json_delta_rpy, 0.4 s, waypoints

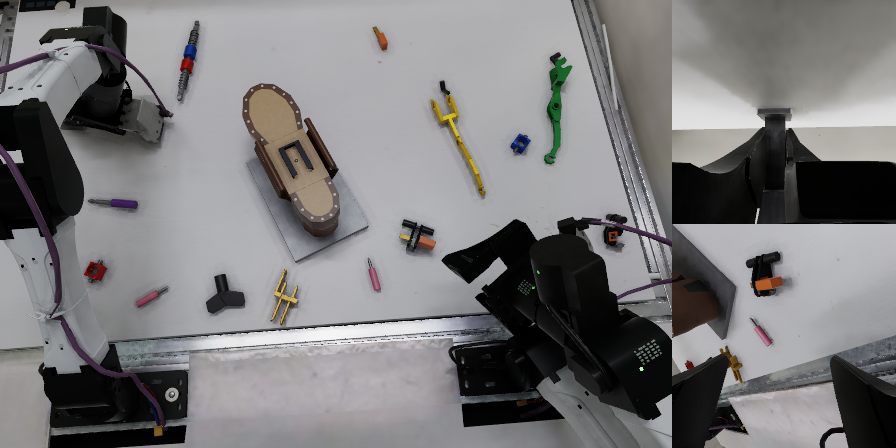R 125 -222 101, 64 23 -73, -51 -58 -63, 86. L 484 414 21, 7 49 -87, -99 15 0, 16. Camera -30 -28 804, 33 -1 -94, -7 -100 -1

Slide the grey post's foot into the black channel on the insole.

{"right": {"position": {"x": 0.0, "y": 0.0, "z": 0.1}}, "left": {"position": {"x": 4.6, "y": -2.0, "z": 18.1}, "rotation": {"roll": -0.4, "pitch": -0.2, "yaw": 0.0}, "grip": 0.00}}
